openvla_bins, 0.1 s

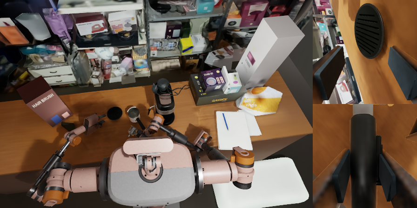R -100 235 1290, -29 33 90, 56 -70 44, 27. L -392 107 1379, 52 -31 79, -30 81 51, 49. Camera 1301, -1 -52 -85

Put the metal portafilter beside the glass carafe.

124 130 134 128 130 131 0 128 128 128 128 128 128 155
